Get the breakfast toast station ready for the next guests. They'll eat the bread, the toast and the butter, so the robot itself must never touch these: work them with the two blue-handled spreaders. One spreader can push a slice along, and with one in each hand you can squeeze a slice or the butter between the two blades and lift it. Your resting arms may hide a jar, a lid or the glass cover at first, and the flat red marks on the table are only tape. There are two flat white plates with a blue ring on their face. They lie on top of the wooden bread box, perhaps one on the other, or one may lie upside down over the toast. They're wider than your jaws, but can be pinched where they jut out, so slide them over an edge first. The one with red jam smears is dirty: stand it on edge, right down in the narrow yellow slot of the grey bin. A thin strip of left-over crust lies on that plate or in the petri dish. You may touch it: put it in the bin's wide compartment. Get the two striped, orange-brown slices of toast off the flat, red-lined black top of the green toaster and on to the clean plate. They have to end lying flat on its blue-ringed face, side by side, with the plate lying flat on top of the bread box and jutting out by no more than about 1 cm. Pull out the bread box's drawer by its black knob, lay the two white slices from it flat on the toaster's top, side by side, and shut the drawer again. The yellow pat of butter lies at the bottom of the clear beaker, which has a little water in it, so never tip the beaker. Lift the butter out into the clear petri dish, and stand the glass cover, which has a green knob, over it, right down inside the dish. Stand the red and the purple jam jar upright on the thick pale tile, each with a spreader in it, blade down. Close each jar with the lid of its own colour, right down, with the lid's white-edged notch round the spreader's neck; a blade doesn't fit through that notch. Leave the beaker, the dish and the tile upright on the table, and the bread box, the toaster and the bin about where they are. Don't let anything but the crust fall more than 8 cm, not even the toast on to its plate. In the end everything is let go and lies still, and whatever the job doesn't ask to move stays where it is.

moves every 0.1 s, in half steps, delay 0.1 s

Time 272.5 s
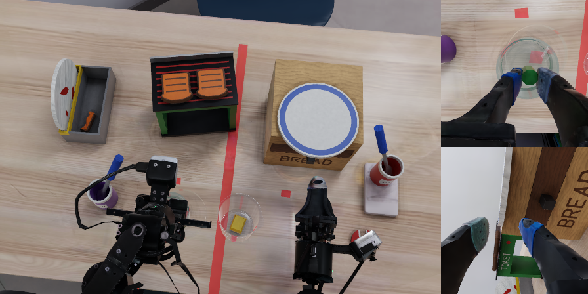C570 R539686305510504599520598493029e534653209 L475705297505591540599501486014e443657229

R492500485493492479500 L449480474500500498490
R492502483491492475500 L430482470
R492502485491492475500e529490487 L439506475
R494502487491492473500e533490488 L445530478
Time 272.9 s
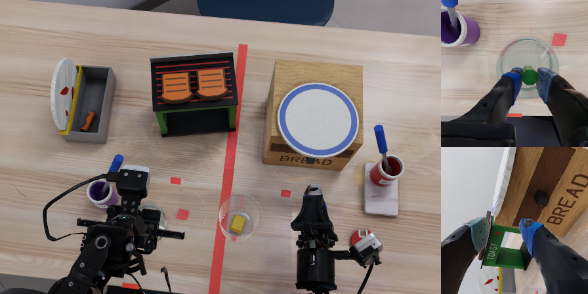C570 R538686303507508599534593491029e536652206 L467703292507591540599499486014e437653224

R493502489491492477500 L455538479500500502490
R493502491491494475500 L472540485
R491502493490492467500 L489542495
R491502495488492463500 L498534496
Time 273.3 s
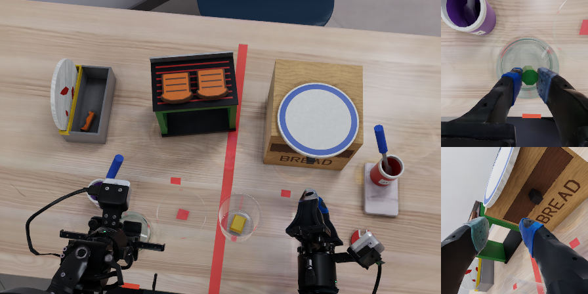C570 R537687301503514599555582486029e541650204 L459711289505591541599501486014e434650220

R494502497488492463500 L502522500
R494500501490492465500e520496498 L504508502502502498514
R494502503488492465500e520498502 L504504502
R493500507488492463500 L502502500500500498517
